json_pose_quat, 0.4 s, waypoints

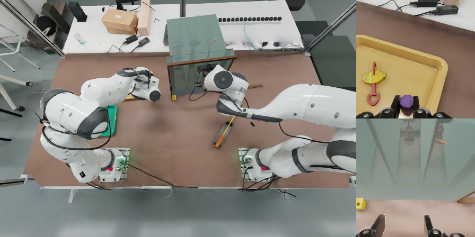R 444 -124 302, 50 6 -87, 14 -99 1, 52. L 575 287 117, 67 35 -65, 47 -88 1, 17. Camera -33 28 1051, 32 1 -95, -1 -100 -2
{"right": {"position": [0.444, -0.124, 0.302], "rotation": [0.011, -0.964, -0.067, -0.258], "gripper": 0.052}, "left": {"position": [0.575, 0.287, 0.117], "rotation": [0.094, -0.882, -0.221, -0.405], "gripper": 0.017}}

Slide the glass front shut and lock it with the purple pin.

{"right": {"position": [0.436, -0.139, 0.299], "rotation": [0.014, -0.964, -0.061, -0.257], "gripper": 0.051}, "left": {"position": [0.534, 0.238, 0.123], "rotation": [0.068, -0.887, -0.180, -0.420], "gripper": 0.000}}
